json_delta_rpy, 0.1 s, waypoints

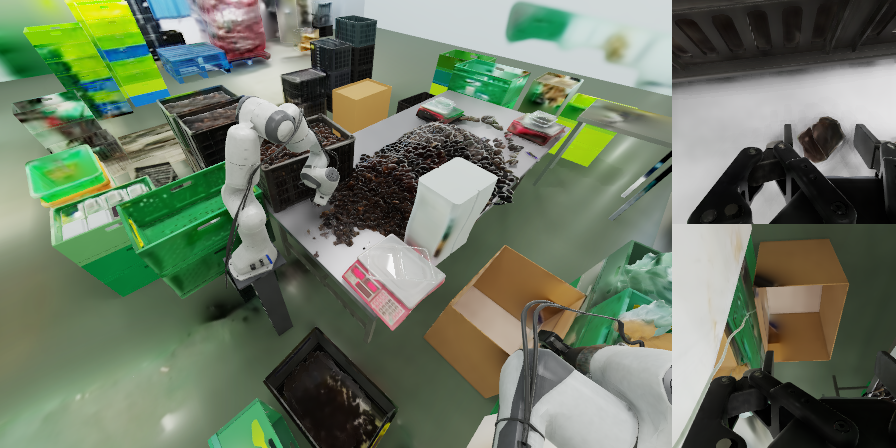R 345 -440 399, 48 2 -88, 0 100 2, 87. L 430 652 19, 7 48 -87, 99 -17 -1, 58. Camera -131 -254 994, 40 54 -74, 80 -60 0

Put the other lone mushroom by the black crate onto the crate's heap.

{"left": {"position": {"x": 3.4, "y": 2.7, "z": -3.1}, "rotation": {"roll": -0.3, "pitch": -0.5, "yaw": 0.8}}}
